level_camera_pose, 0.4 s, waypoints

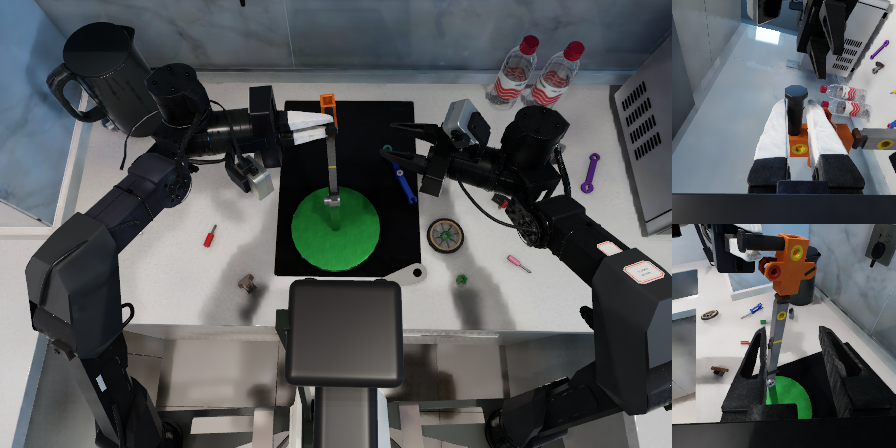R 79 568 318, -92 11 38, 38 3 92, 35. L -23 523 320, 100 -1 10, 3 98 -21, 10. Camera 929, -1 95 32, 100 1 0
R520642329408511538538503592035 L494631330600499510503598479010

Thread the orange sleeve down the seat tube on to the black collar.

L494631329600500509502598480000
